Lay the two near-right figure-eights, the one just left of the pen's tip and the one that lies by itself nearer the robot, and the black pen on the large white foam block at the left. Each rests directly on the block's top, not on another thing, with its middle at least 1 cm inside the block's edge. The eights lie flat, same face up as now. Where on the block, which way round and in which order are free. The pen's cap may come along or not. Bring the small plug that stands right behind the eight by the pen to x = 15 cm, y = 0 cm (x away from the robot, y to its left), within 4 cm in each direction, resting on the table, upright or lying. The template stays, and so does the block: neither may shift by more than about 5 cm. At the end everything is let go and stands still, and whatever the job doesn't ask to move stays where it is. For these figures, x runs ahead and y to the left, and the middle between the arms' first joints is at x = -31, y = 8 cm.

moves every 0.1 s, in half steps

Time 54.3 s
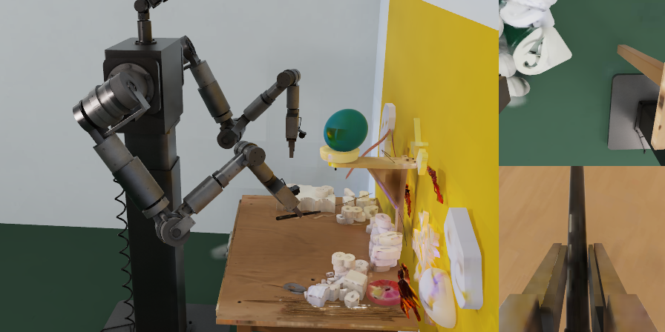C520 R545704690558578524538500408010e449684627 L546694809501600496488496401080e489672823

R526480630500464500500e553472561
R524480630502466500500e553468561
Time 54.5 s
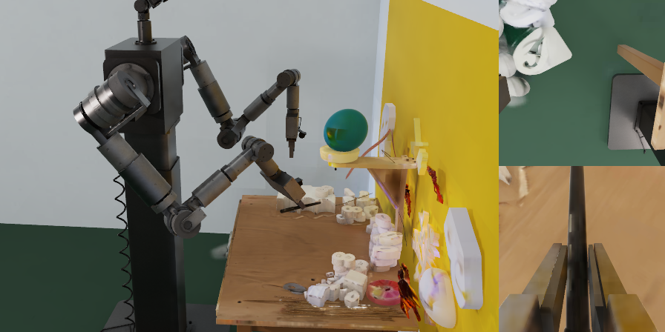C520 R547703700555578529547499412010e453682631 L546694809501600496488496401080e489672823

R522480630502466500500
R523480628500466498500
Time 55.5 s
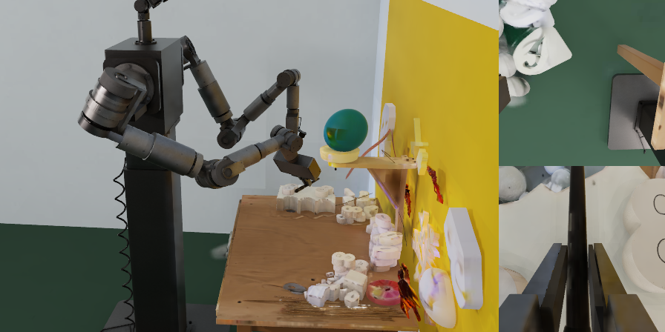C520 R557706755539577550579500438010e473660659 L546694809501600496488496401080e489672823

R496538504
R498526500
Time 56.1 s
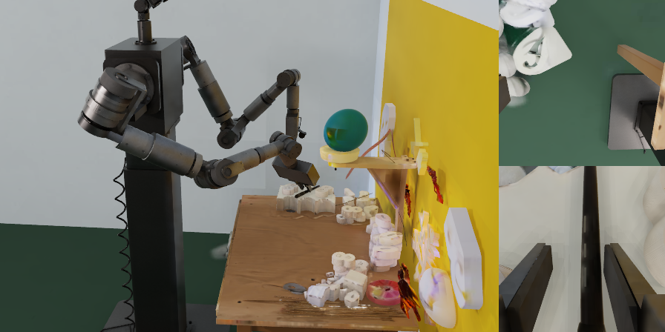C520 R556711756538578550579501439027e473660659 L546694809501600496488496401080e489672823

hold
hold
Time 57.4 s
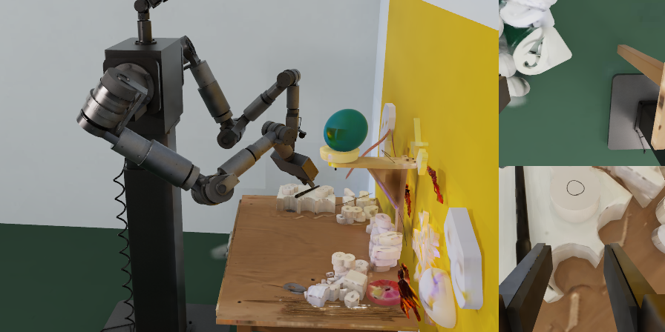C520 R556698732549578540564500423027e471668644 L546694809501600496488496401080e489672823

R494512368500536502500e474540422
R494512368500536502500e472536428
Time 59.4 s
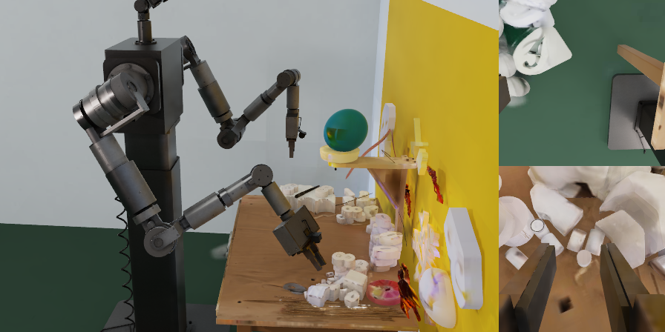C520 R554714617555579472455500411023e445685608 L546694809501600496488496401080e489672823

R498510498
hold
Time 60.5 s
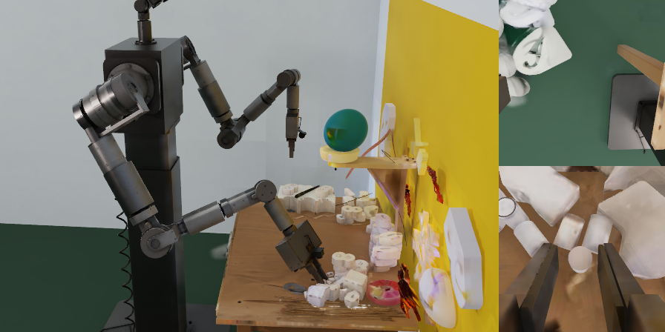C520 R556724616555579473455500411020e443686608 L546694809501600496488496401080e489672823

R500502500500500500490
R500500500500500500490
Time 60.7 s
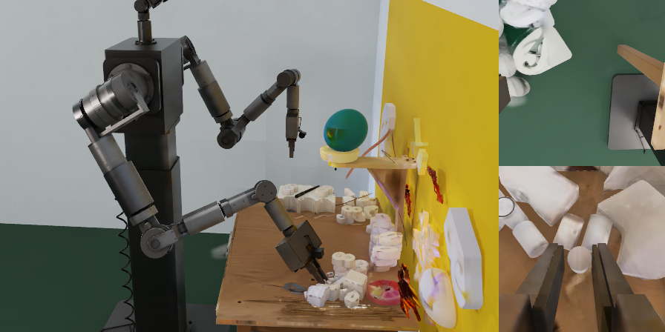C520 R556724616555579473455500411012e442686608 L546694809501600496488496401080e489672823

R500500500500500500493
R500500500500500500494
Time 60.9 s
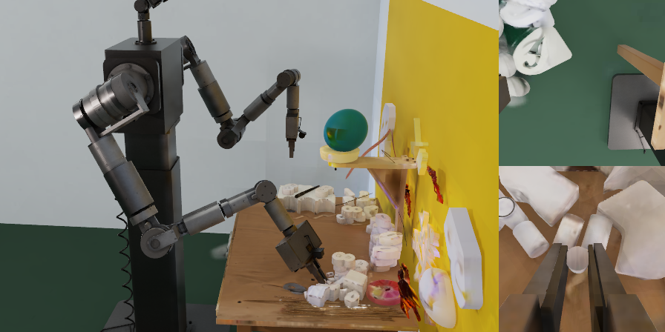C520 R556724616555579473455500411010e442686608 L546694809501600496488496401080e489672823

R500500500500500500495
R500500500500500500495
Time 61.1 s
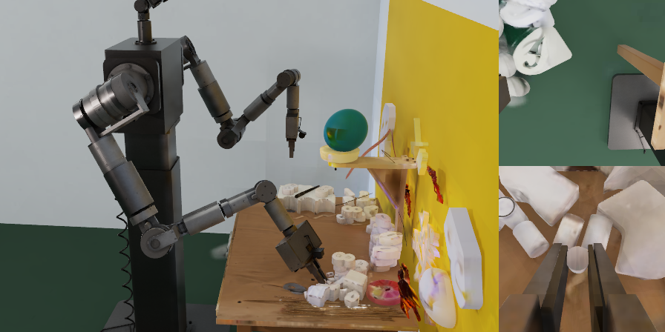C520 R556724616555579473455500411010e442686608 L546694809501600496488496401080e489672823

R500500500500500500495
R498490502500500500505
R496478502
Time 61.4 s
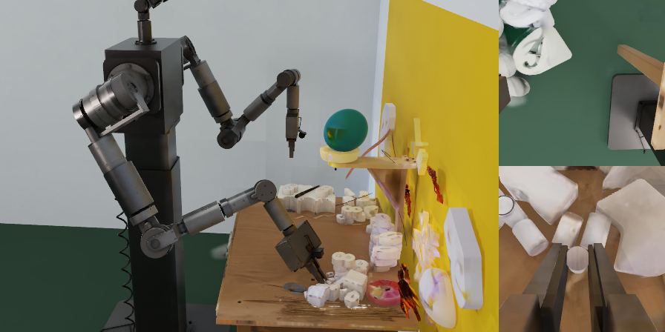C520 R555724616555579472455500411010e443686608 L546694809501600496488496401080e489672823

R494464503
R494456503
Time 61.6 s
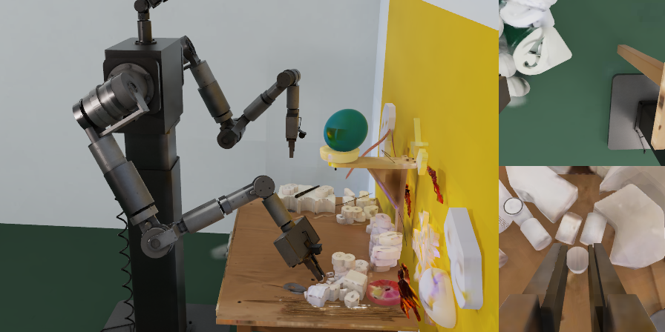C520 R554720616555579472455500411010e443685608 L546694809501600496488496401080e489672823

R498472502
R502490502
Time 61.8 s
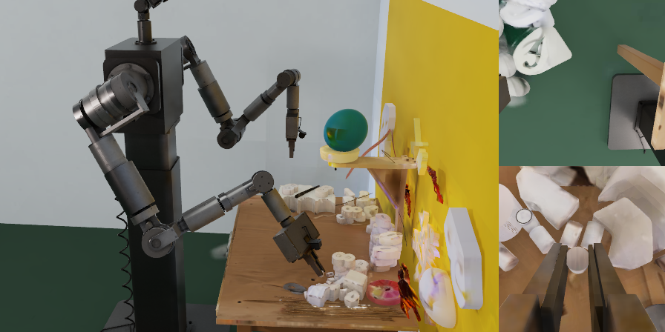C520 R554718617555579472455500411010e444685608 L546694809501600496488496401080e489672823

hold
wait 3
R491498529
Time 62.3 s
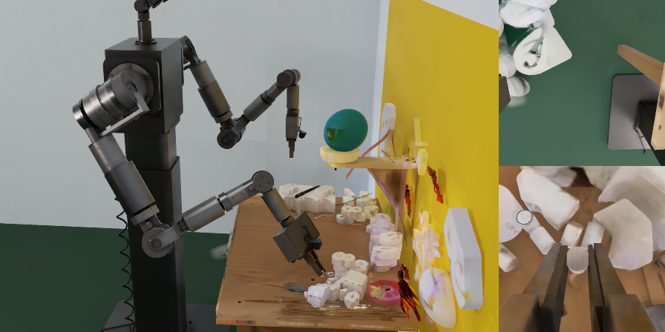C520 R554717617555579472455500411010e444685608 L546694809501600496488496401080e489672823

R482498560500496500500
R474496597500482500500
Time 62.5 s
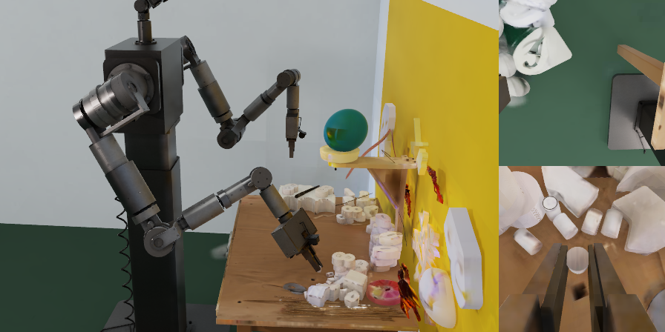C520 R552717624556578474458500409010e443686611 L546694809501600496488496401080e489672823

R466498618500474500500
R463498627502468500500
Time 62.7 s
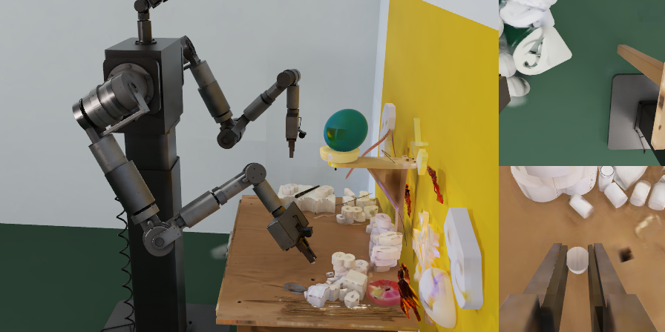C520 R549716637559578479467500406010e441687614 L546694809501600496488496401080e489672823

R463498631502464502500
R463496629500462500500e478510539
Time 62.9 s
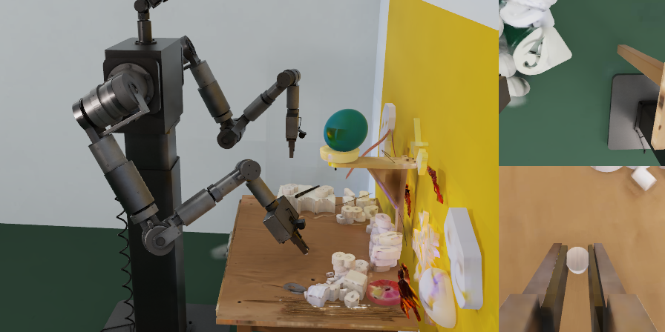C520 R545716650560579488481499402010e439688617 L546694809501600496488496401080e489672823

R463494631500462500500e478508542
R459498629502466502500
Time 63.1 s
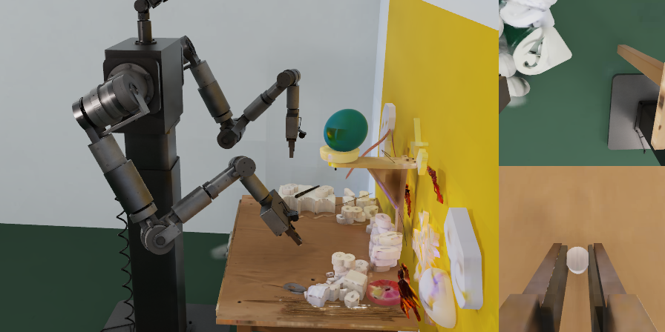C520 R541716663561579496494499400010e438689621 L546694809501600496488496401080e489672823

R461498627502470500500
R467506612500480500500
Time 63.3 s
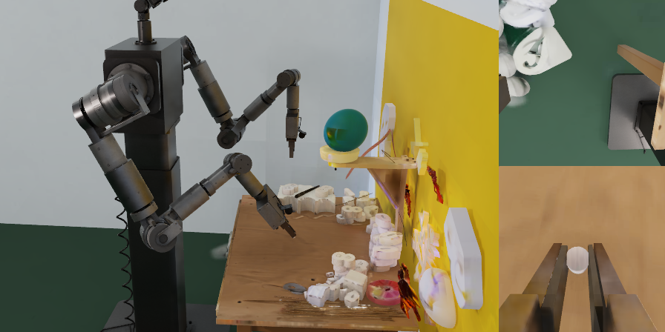C520 R538715675562579502504500400010e437689625 L546694809501600496488496401080e489672823

R470516602500490500500
R479532571
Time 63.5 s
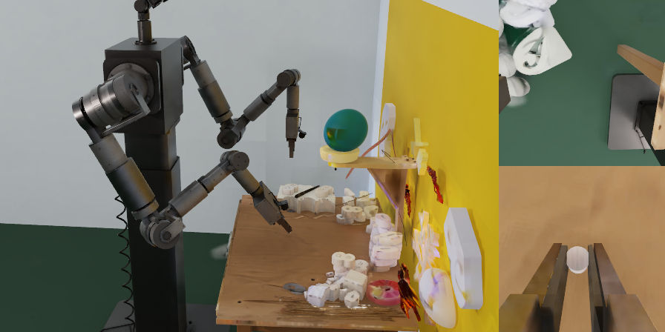C520 R535717685562578504507500400010e436689630 L546694809501600496488496401080e489672823

R484544544
R492540517
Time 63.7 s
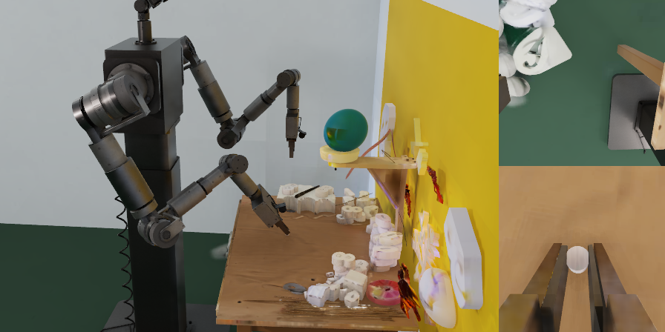C520 R534722688562578504507500400010e434689631 L546694809501600496488496401080e489672823

R495528507
R498514500500500500517
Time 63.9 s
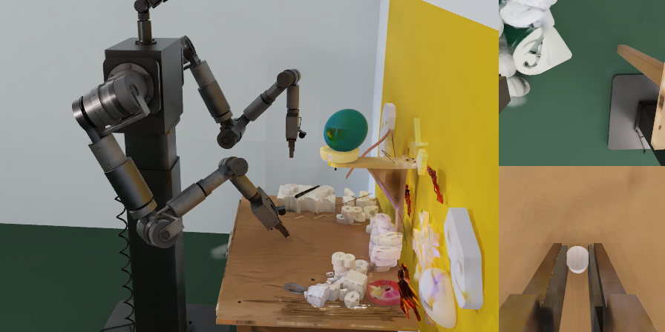C520 R534724689562578505507500400015e434689632 L546694809501600496488496401080e489672823

R498506500500500500517
R498502500500500500506
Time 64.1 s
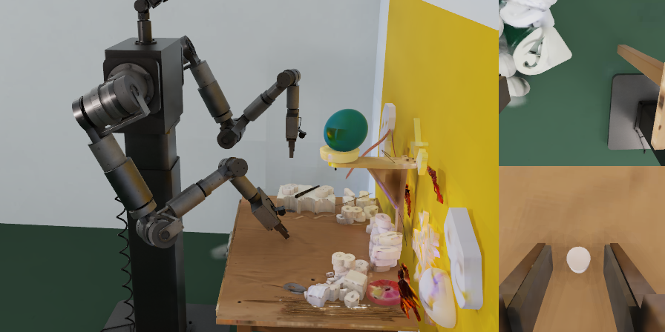C520 R534724689562578505507500400026e433690632 L546694809501600496488496401080e489672823

hold
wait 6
R494478499
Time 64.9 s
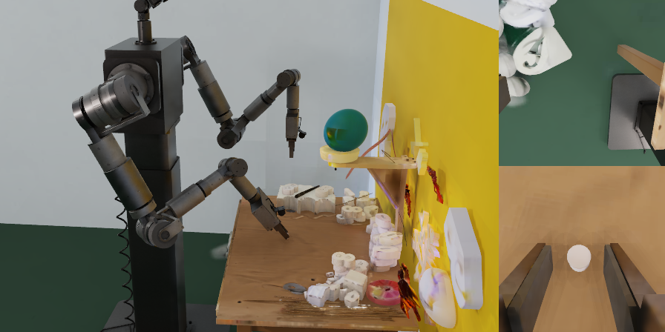C520 R533724689562579504507500400026e433690632 L546694809501600496488496401080e489672823

R486456499
R470438499
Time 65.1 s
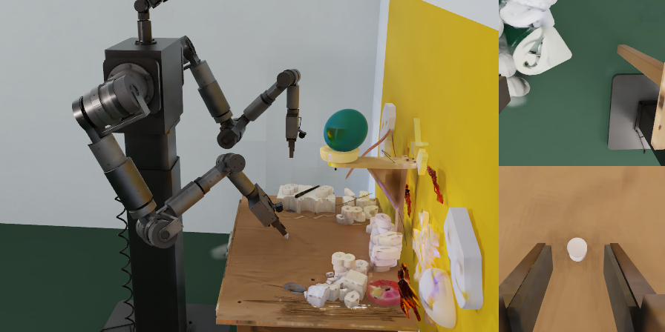C520 R531719688561579504507500400026e433690632 L546694809501600496488496401080e489672823

R456428499
R452438499
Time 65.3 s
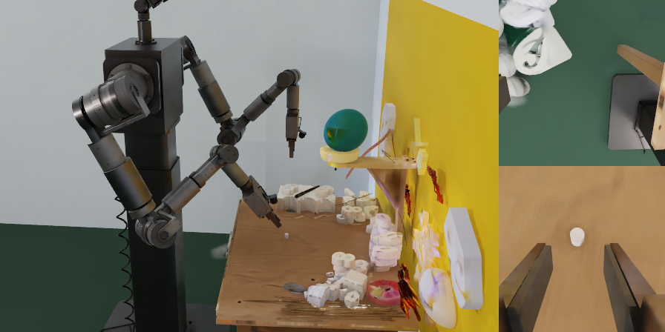C520 R526712688562579504507500400026e432690633 L546694809501600496488496401080e489672823

R452450499
R472476501
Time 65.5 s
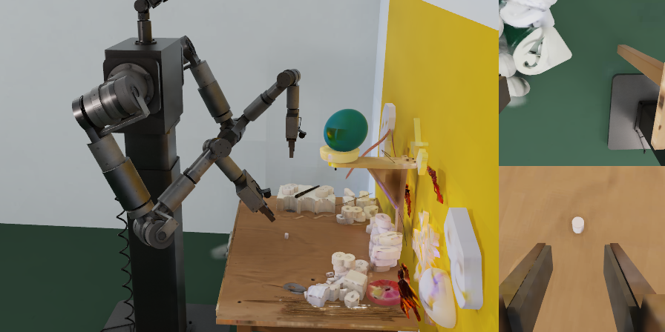C520 R522708687562579504507500400026e431690633 L546694809501600496488496401080e489672823

R494494503
hold
